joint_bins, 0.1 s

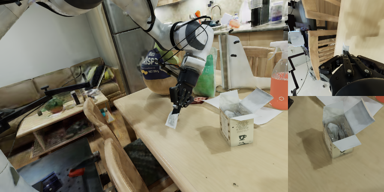R joints 6 56 5 -73 -5 86 92, 529 80 87, -67 -14 -73, 72 9 -68, 4. Camera 229 -387 416, 35 85 -39, 86 -46 -23

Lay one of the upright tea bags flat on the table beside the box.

130 134 128 135 127 124 126 0
